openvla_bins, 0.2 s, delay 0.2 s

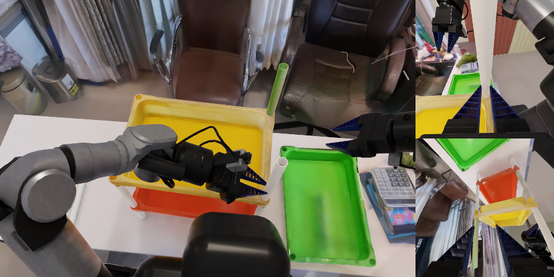R 328 -2 805, -54 10 83, -50 76 -42, 51. L 139 122 758, 93 31 21, -18 86 -47, 21. Camera 1204, -1 -49 -87

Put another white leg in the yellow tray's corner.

128 128 128 128 128 128 128 128 130 131 128 128 128 0
